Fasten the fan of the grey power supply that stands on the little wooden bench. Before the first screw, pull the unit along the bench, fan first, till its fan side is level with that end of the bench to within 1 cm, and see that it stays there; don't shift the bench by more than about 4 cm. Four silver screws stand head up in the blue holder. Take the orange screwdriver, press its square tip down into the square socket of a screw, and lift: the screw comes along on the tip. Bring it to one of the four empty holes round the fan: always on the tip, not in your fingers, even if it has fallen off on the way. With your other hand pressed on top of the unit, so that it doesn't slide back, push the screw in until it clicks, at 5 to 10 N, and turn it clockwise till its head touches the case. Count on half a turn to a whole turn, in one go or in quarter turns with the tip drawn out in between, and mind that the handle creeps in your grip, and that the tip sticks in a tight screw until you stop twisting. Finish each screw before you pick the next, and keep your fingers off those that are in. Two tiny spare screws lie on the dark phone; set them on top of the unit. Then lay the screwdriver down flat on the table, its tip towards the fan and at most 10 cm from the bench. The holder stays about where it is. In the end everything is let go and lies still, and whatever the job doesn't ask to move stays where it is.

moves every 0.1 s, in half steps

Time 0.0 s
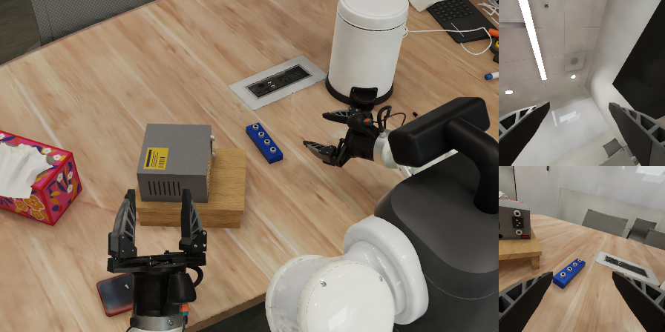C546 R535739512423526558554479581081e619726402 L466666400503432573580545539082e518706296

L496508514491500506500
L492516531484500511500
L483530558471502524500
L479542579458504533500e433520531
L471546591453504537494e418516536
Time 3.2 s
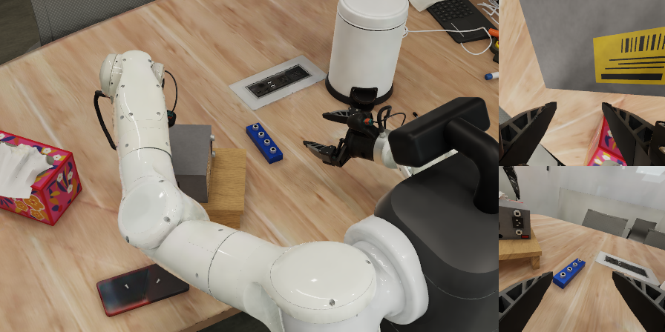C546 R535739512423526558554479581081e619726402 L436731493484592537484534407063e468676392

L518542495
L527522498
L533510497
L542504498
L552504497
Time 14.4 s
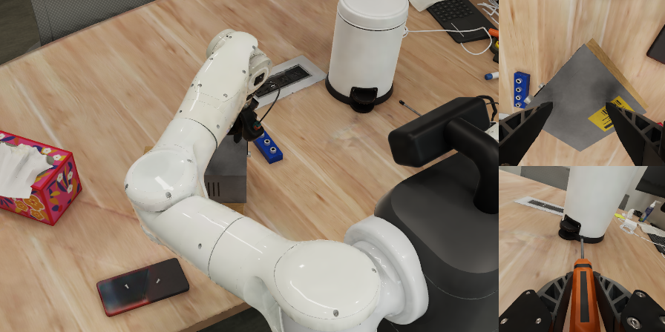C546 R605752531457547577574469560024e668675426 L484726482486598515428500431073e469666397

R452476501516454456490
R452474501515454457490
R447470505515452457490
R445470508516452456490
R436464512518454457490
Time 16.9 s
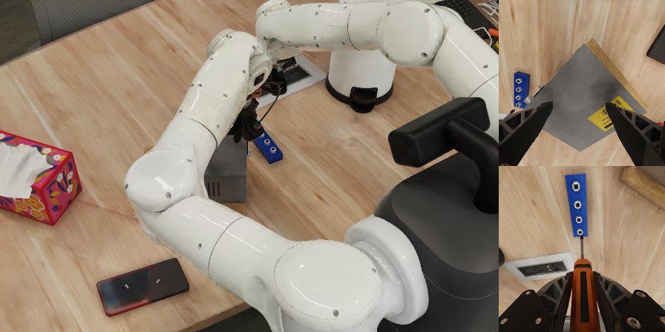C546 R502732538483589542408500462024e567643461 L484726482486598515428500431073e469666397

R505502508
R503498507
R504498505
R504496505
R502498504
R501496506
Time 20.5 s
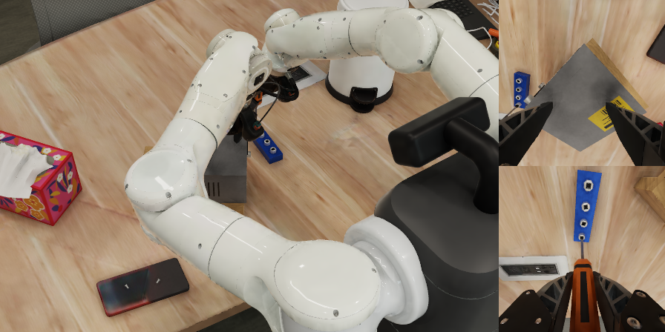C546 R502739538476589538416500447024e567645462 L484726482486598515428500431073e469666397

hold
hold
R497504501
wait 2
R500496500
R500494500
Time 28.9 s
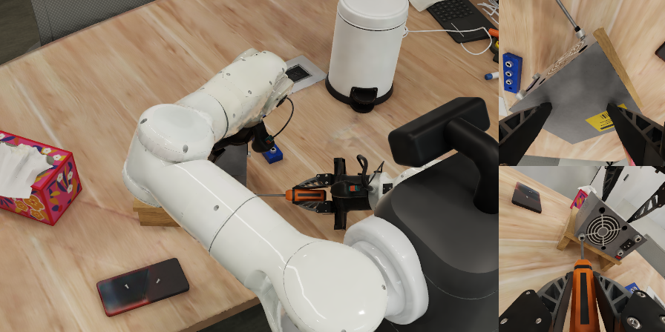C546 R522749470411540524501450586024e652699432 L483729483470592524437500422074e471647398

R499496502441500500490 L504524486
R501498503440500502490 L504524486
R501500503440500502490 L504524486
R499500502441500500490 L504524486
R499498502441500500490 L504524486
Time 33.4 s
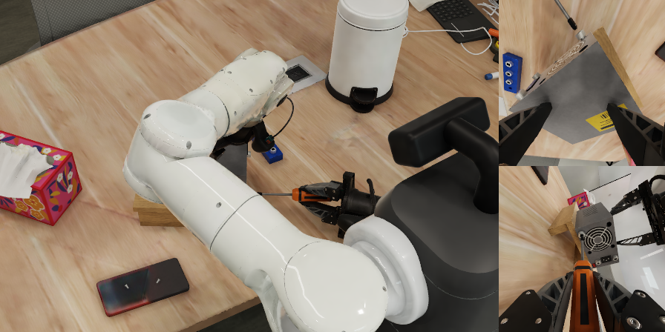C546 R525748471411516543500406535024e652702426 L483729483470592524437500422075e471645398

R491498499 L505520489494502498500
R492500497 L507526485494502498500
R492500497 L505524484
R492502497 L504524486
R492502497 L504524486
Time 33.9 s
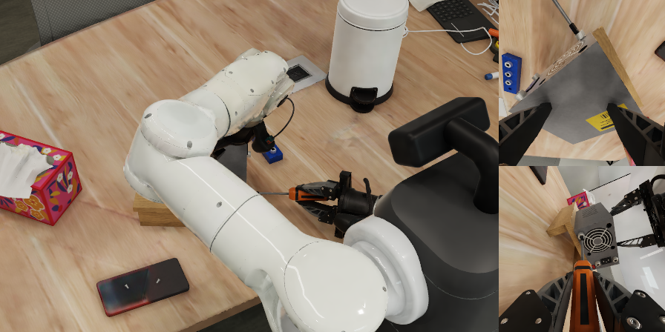C546 R523748471411516544500406535024e651703426 L483729483470592524437499422075e472645398

R492500497 L504524486
R494500498 L504524486
L504524486
L504524486
L504524486
L504524486
L504524486
L504524486
L504524486
L504524486
L504524486
L504524486
L504524486
L504524486
R496500500 L504524486
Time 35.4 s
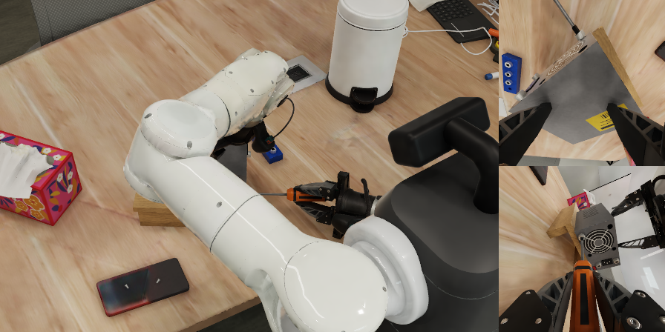C546 R522748471411516543500406535024e650704426 L483729483470592524437499422075e472645398

R493500500 L504524486
R496500500490500501490 L504524486
R500502500483500501490 L504524486
R500498500466500502490 L504524486
R500498500450500501490 L504524486
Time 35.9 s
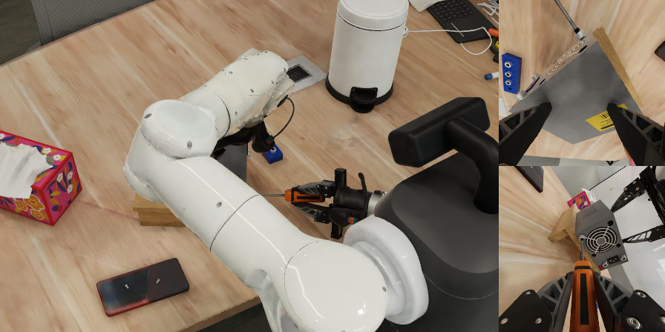C546 R521749470411524539501416554024e650703427 L483729483470592524437499422075e472645398

R501496503443498500490 L504524486
R501496503441498500490 L504524486
R501496503440500502490 L504524486
R501496503440500502490 L504524486
R501496503441500500490 L504524486
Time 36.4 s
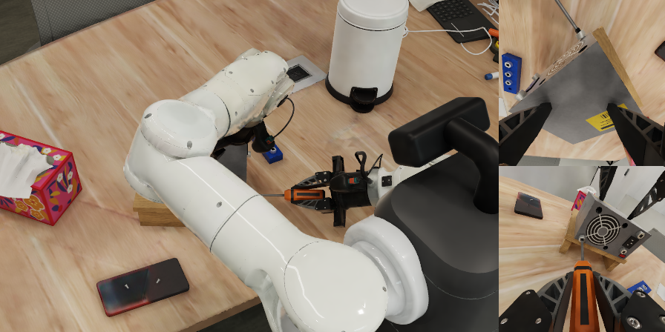C546 R521749470411541519501459591024e651701430 L483729483470592524437499422075e472645398

R500496504441500500490 L504524486
R500498504440500502490 L504524486
R500498504440500502490 L504524486
R500498504441500500490 L504524486
R500498504441500500490 L504524486
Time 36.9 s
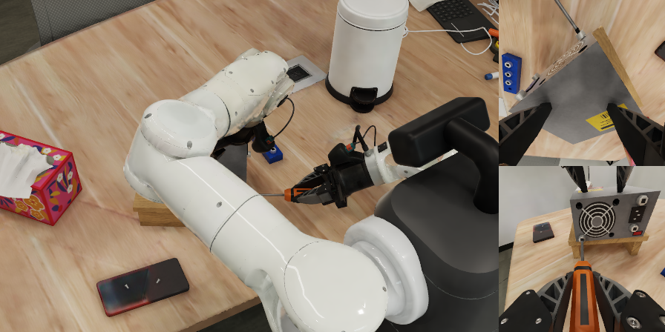C546 R521749470411545494501516599024e646703433 L483729483470592524437499422075e472645398

R500498504451500502490 L504524486
R500498504461500501490 L504524486
R501500503471500501490 L504524486
R500500504481500500490 L504524486
R501500503502500501490 L504524486
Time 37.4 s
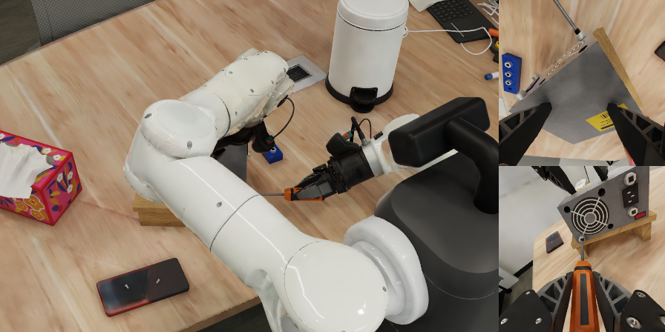C546 R521749470411541482500541591024e642705436 L483729483470592524437499422075e472645398

R501500503521500501490 L504524486
R507498500514500500490 L504524486
R510498499 L504524486
R519500500 L504524486
R525500502 L504524486
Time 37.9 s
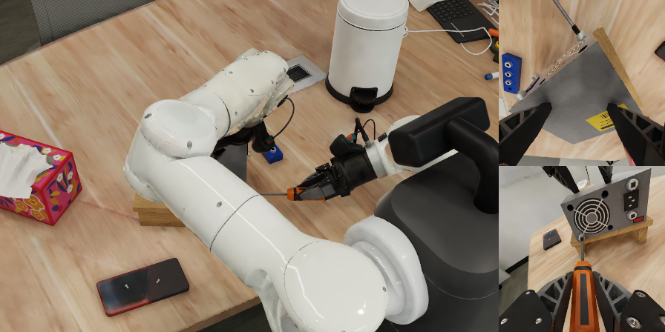C546 R523749470411542485500534594024e645704435 L483729483470592524437499422075e472645398

R518500502509502501490 L504524486
R507498500519500500490 L504524486
R502500497542500501490 L504518490
R501500498562500499490 L502510494499500497500
R502500489577498499490 L499506497
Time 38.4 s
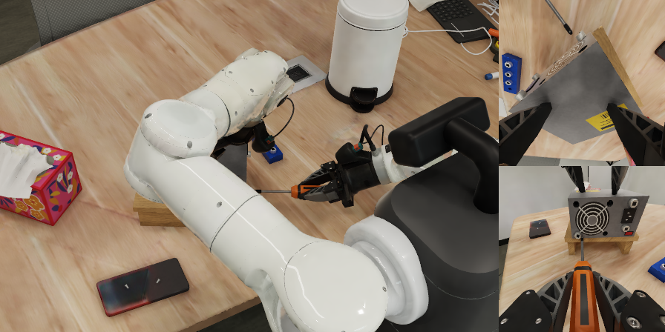C546 R525749472411545504501495600024e650701432 L483729483470592524437500422075e472645398

R500498488585498500490 L499500502501500498500
R502500482585498500490
R500502481588498499490
R499504483581498499490
R499506483571498500490
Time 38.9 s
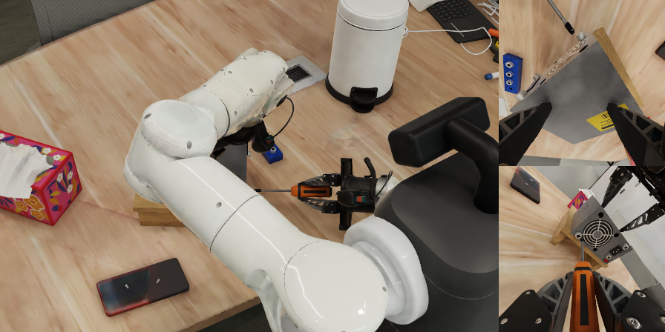C546 R525747472411528535501423564024e654700427 L483729483470592524437500423075e471645398

R501508491558498499490
R502512494544500497490
R500506496529502499490
R500506496517500499490
R501504498507500500490
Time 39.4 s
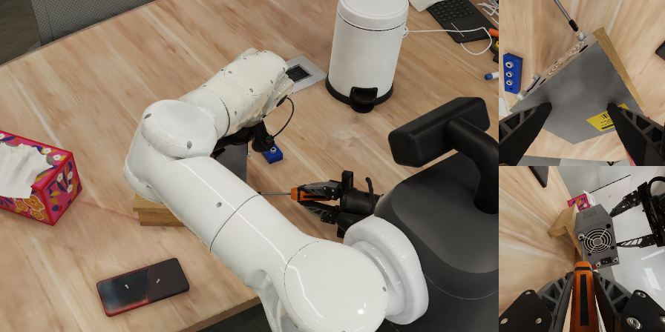C546 R524748470411517542500407536024e652703425 L483729483470592524437500423075e471645398

R502504501
hold
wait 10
R498500499 L500508496
R497500498 L503516492498500499500
R494500498 L505520489494502498500
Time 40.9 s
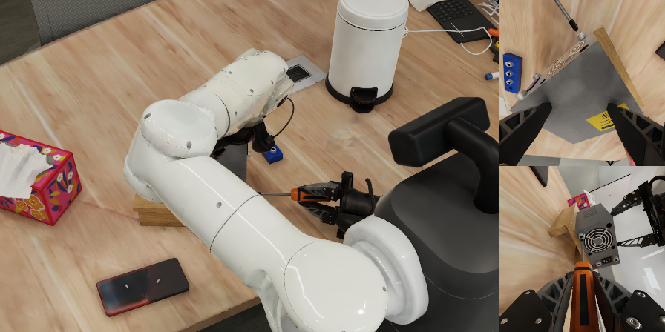C546 R524748470411516543500407536024e652703424 L483729483470592524437500423075e471645398

R493498500 L507526485494502498500
R493498500 L505524484
R491500499 L504524486
R491500499 L506524487
R490500501 L504524486495500497500
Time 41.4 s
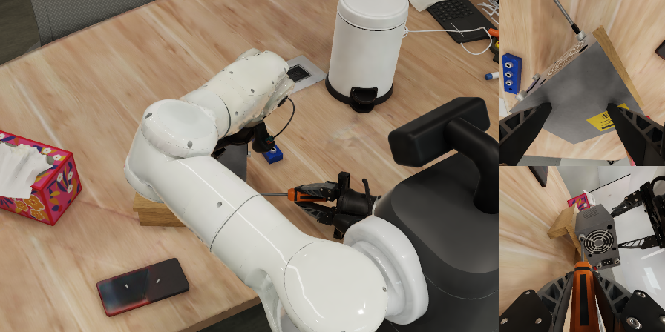C546 R523748470411516543500407536024e651705424 L483729483470592524436499423075e472645398

R494498501 L504524486495500497500
L504524486
L504524486
L504524486
L504524486
L506524487
L504524486
L504524486
L504524486
L504524486
L504524486
L504524486
L506524487
R496500500 L506524487
R493502500 L504524486
R494502501493500500490 L504524486
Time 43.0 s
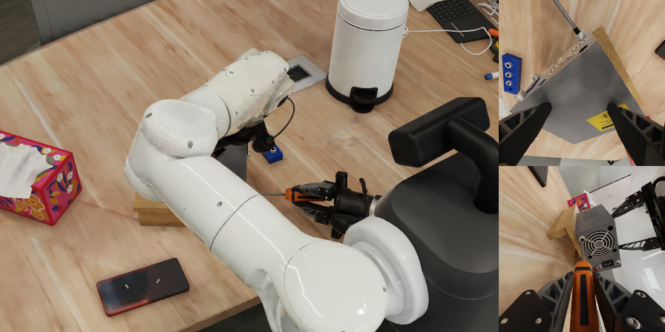C546 R521748470411517542500407537024e650705425 L483729483470592524436499423075e472645398

R497502501484500499490 L506524487
R500500500464500501490 L506524487
R500500500450500501490 L504524486
R502498501443500500490 L504524486
R502498501441500500490 L506524487
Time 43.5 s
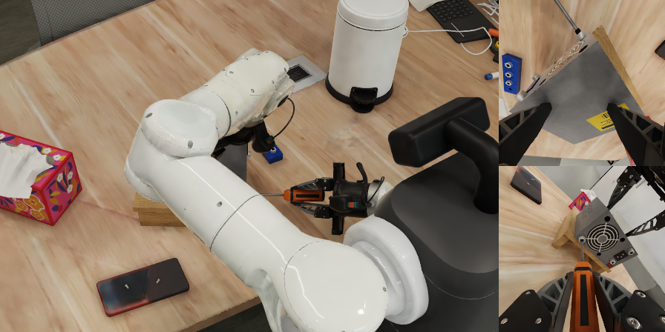C546 R521749470411532532500430571024e651703426 L483729483470592524436499423075e472645398

R501498503440500502490 L506524487
R501498503440500502490 L504524486
R500498504439500499490 L504524486
R500500504439500499490 L506524487
R500500504440500502490 L506524487
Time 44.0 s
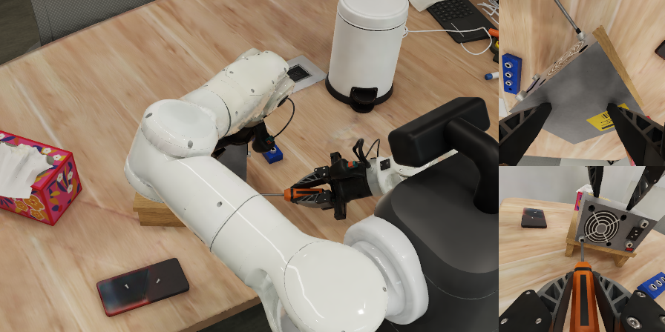C546 R521748470411544509500481598024e649703430 L483729483470592524436499423075e472645398

R500500504440500502490 L504524486
R500500504438500501490 L504524486
R500500504440500502490 L506524487
R498502503450500501490 L506524487
R498502503460500500490 L504524486
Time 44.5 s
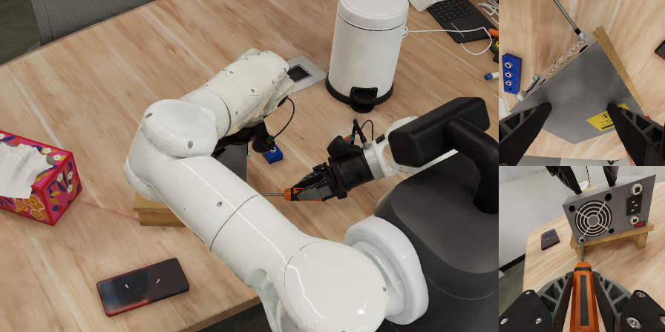C546 R521748470410542486500532595024e643706433 L483729483470592524436499423075e472645398

R499502502472502499490 L504524486
R499502502481502500490 L506524487
R499502502500500500490 L506524487
R499502502518500502490 L504524486
R503500499513502501490 L504524486
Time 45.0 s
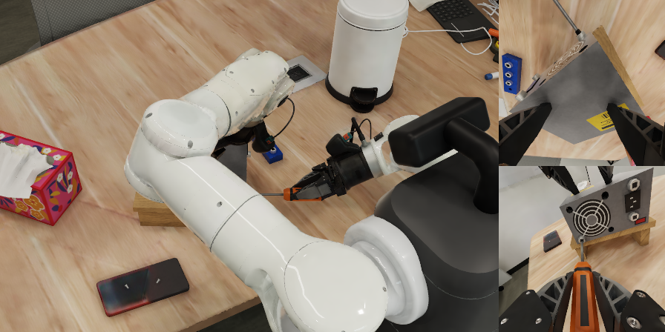C546 R521748470410541484500535594024e642706434 L483729483470592524436499423075e472645398

R510500499 L506524487
R519500500 L506524487
R523500501 L504524486
R523500501 L504516490
R520502498 L502510494499500497500
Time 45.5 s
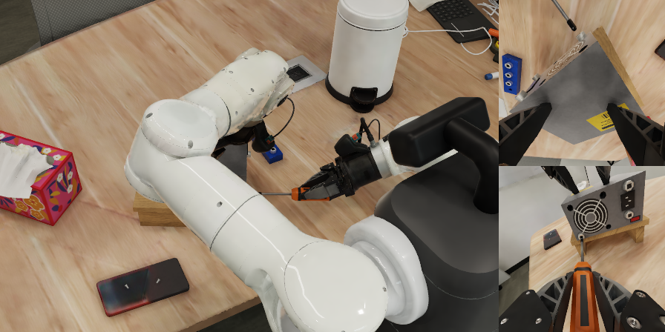C546 R525748470410541485500534594024e646704433 L483729483470592524436499423075e472645398

R517502499497500501490 L499506497
R515502498 L500500500501500498500
R509502501
R504502500
hold
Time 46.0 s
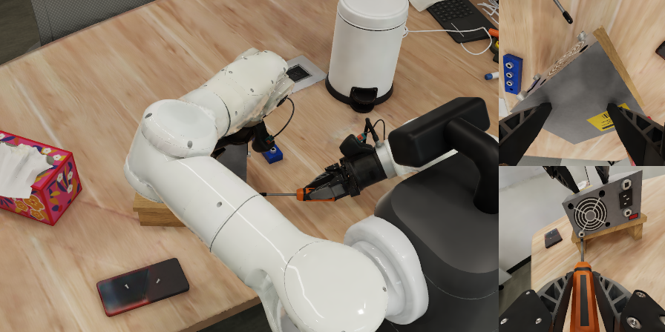C546 R527748470410541485500535594024e647703433 L484729483470592524436500423075e472645398

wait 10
R517494503501498498490
R533488507502496497490
R532482544521480490490
R524478574538462481490
R501472603546458479490
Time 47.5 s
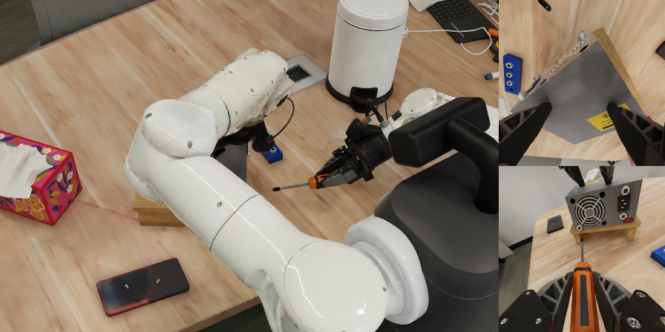C546 R535746479419553476484520597024e645697442 L484729483470592524436500423075e472645398

R484474604549456479490
R471472595546456479490
R467468593546456479490
R464466586547454478490
R462464582547454478490
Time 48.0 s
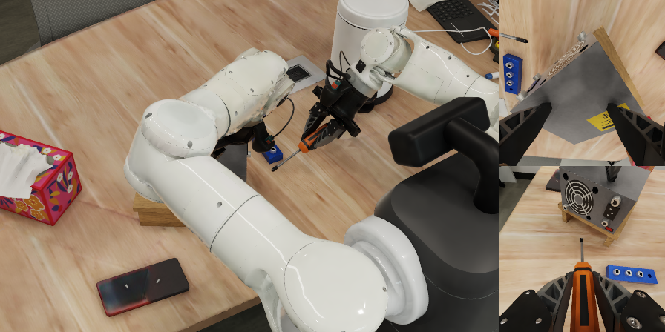C546 R529741502444579475445487582024e621689462 L484729483470592524436500423075e472645398

R457462575549456479490
R459462569547456478490e414430543
R458462559545454477490e418426533
R461464561549454474490
R459464550548454476490
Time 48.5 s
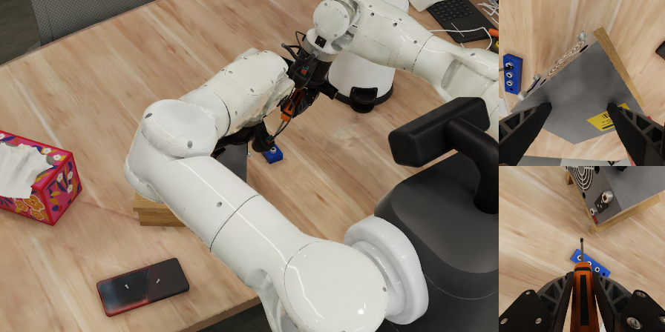C546 R519732518470595495413475542024e600674470 L484729483470592524436500423075e472645398

R458466544547454478490
R461468539547456478490
R461470535547456478490e458452502
R461478528545454477490e467456500
R468486527548454473490
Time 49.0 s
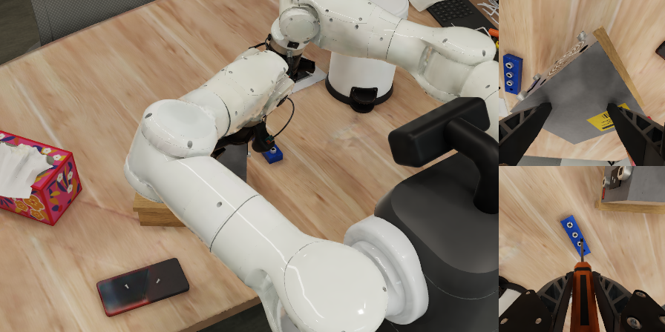C546 R510726528486595527401487493024e588664470 L484729483470592524436500423075e472645398

R472510518540460478490
R476530511532466483490
R488534504518480490490
R496534495504494498490
R499518497
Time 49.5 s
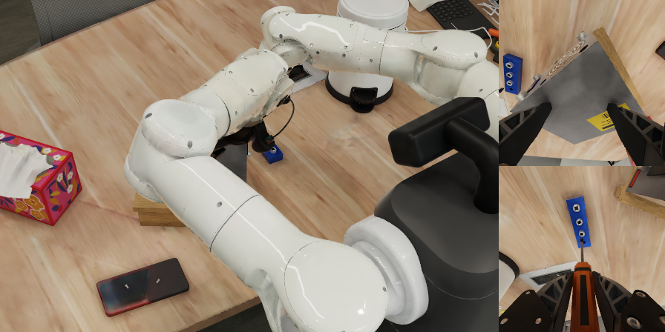C546 R507732530488590542404500473024e586665470 L484729483470592524436500423075e472645398

R498506499
hold
hold
hold
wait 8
R499508502
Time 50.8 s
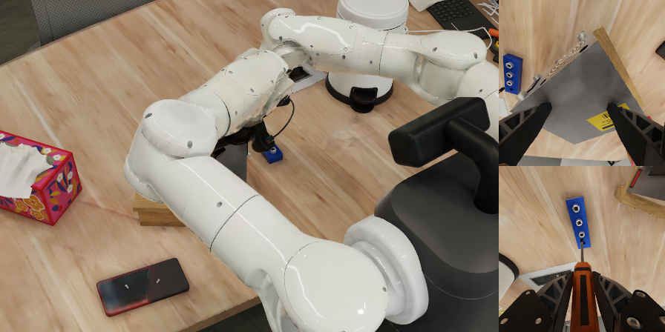C546 R506732530488590542404500473024e586666470 L484729483470592524436500423075e472645398

R498516503
R501520503
R503520502
R503514502
R503510499
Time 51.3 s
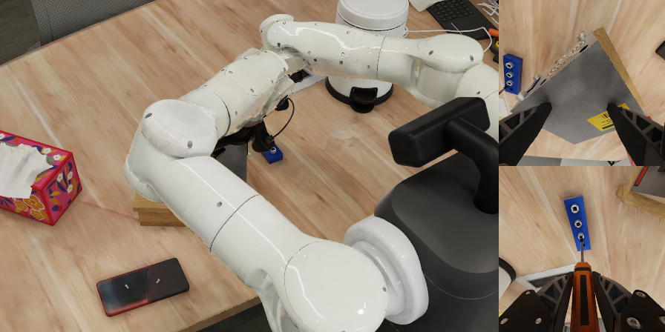C546 R506736531488590542404500473024e585667469 L484729483470592524436500423075e472645398

R503510499
R502510501
R502512501
R502512501
R503512499
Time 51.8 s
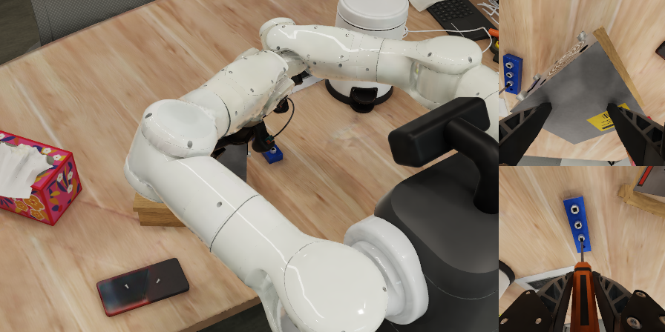C546 R506738531488590542404500473024e585668469 L484729483470592524436500423075e472645398

R503512499
R500508500
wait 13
R500502500
hold
hold
R500500500500500500514
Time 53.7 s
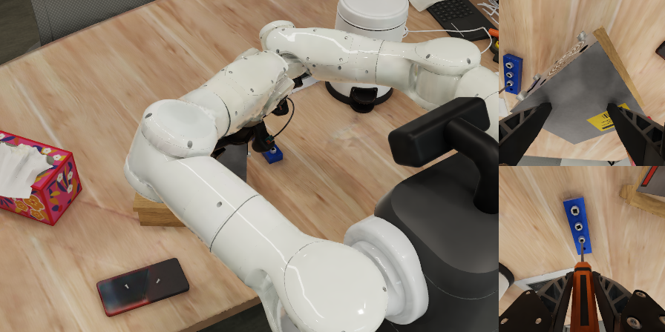C546 R506739531488590542404500473024e584669469 L484729483470592524436500423075e472645398

R500500500500500500506
hold
hold
hold
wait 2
R500500507
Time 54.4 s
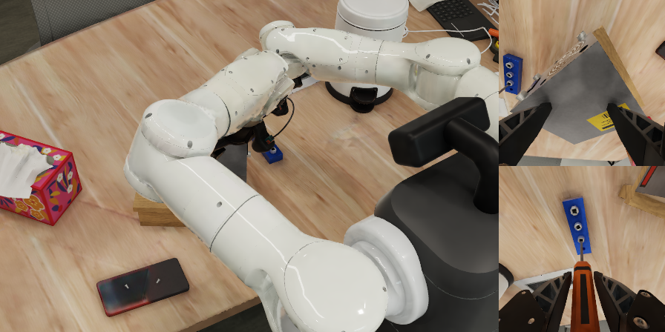C546 R506739531488590542404500473030e584669469 L484729483470592524436500423075e472645398

R499500513
R499500509
hold
hold
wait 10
R499500502
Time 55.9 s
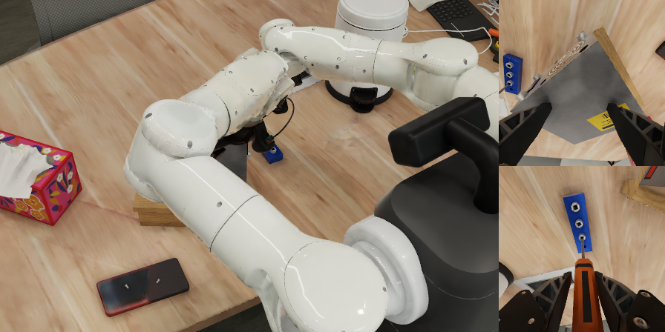C546 R506739532488590542404500473030e583668469 L484729483470592524436500423075e472645398

R498500503
hold
hold
R500500500500500500470
R500500500500500500470
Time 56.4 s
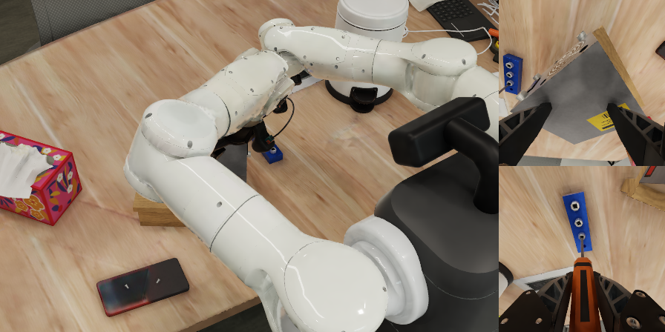C546 R506739533488590542404500473024e583668468 L484729483470592524436500423075e472645398

R500500500500500500477
R500500500500500500477
R500500500500500500477
hold
hold
R501500498502500501490
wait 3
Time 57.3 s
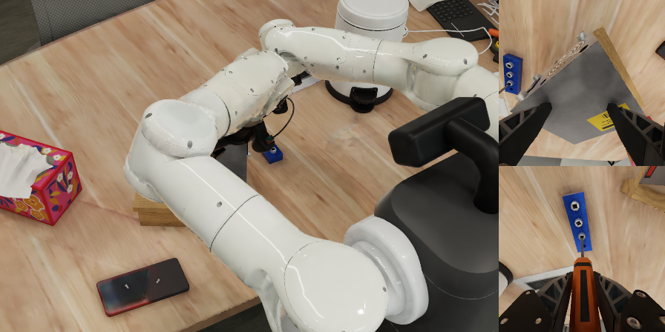C546 R506739533488590543404500473024e583668469 L484729483470592524436500423075e472645398

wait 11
R499500502
R501500503
hold
hold
R501498503
R501496503
R502496501
R502494501
R500490500
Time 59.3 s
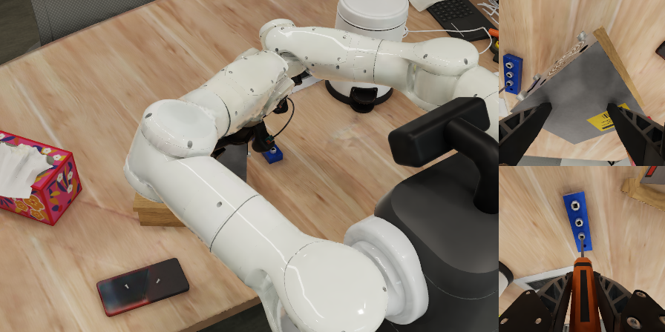C546 R506739533488589543404500473024e583668469 L484729483470592524436500423075e472645398

R500490500
R499490502
R500490500
R500488500
R500488500
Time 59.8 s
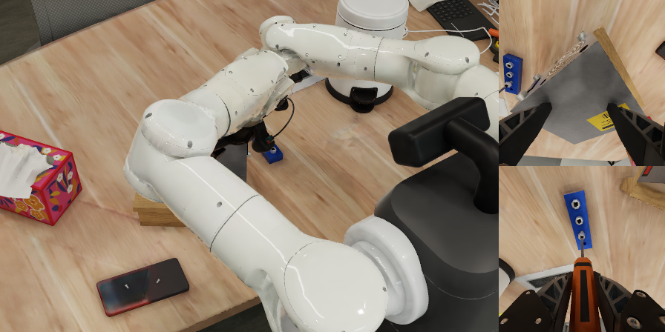C546 R506737533488589543404500473024e584668469 L484729483470592524436500423075e472645398

R500486500
R500486500
R498484499
R498482499
R498478499
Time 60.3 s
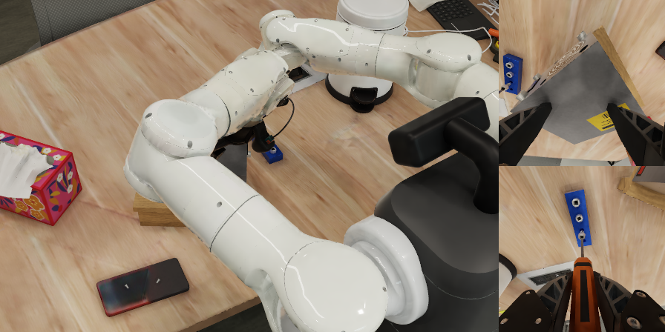C546 R506734533488589543404500473024e584666469 L484729483470592524436500423075e472645398

R500478500
R498486499
R498494499
hold
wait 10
R503482499
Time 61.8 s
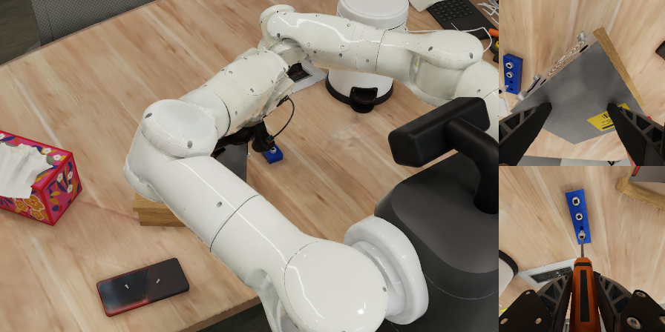C546 R506731533488590543404500473024e586665470 L484729483470592524436500423075e472645398

R504466500501502503490
R525468506491512525490
R548480507480522547490
R569506511474526552490
R564528500473526554490
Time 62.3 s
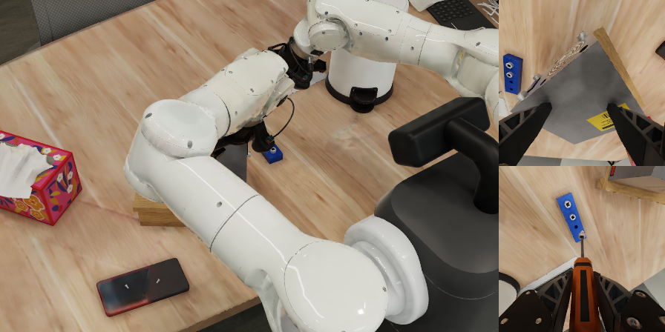C546 R515726534464587534407465490024e606667471 L484729483470592524436500423075e472645398

R564542493473526554490
R564546488473526554490
R559552474473528554490
R557556463473528554490
R553560439471526553490
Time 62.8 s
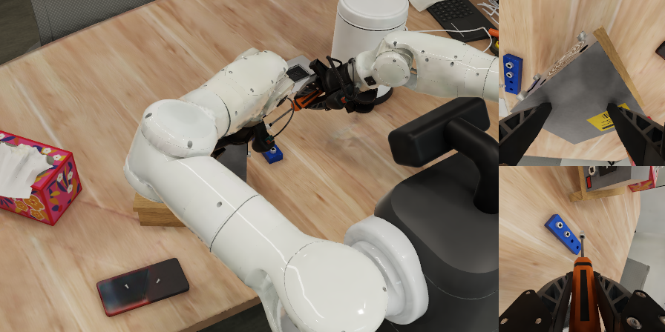C546 R529736528430565528439424524024e635676462 L484729483470592524436500423075e472645398

R550558425471526553490
R540556393472524551490
R536554369472524548490e569514440
R522550357472520544490e550518447
R512544361475520539490
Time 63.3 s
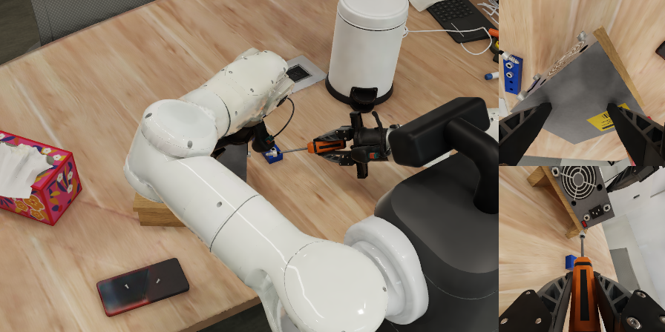C546 R536746501412534534487415551024e651680449 L484729483470592524436500423075e472645398

R485530393482514529490
R463528420487508518490
R460510463494504510490
R470506484
R488502500
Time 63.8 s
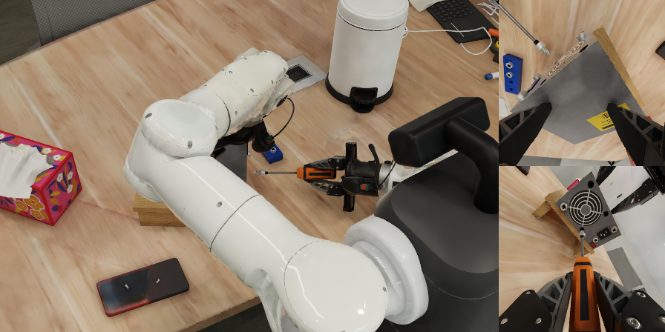C546 R529749487411526537500419558024e650687446 L484729483470592524436500423075e472645398

R496502502
hold
hold
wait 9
R496500500 L500508496
R491498499 L503516492498500499500
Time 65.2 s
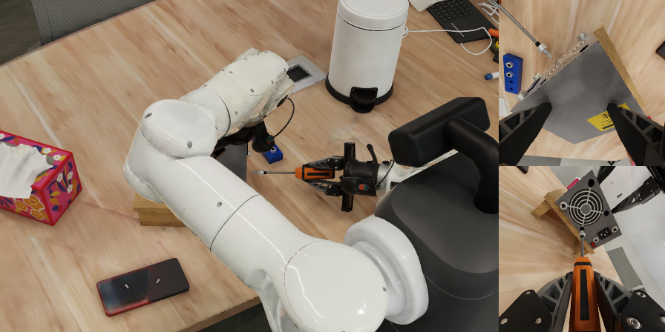C546 R528750488411526537500418558024e649688446 L484729483470592524436500423075e472645398

R487498499 L505520489496502500500
R486498500 L505526484494502498500
R486498500 L505524484494500498500
R486498500 L504524486495500497500
R486498500 L504524486495500497500
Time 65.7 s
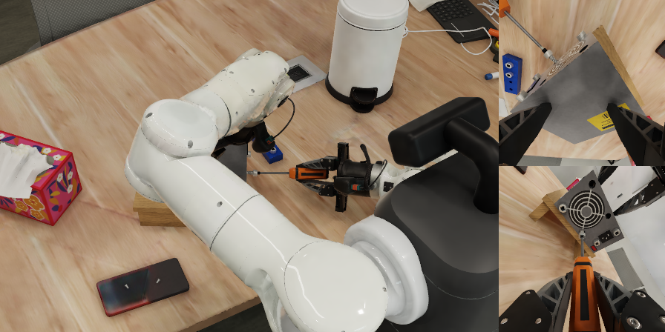C546 R524750487411526537500419558024e647689447 L484729483470592524436499423075e472645398

R487498501 L504524486
R489500502 L504524486
R490498501 L504524486
R493498500 L504524486
R494498498 L504524486
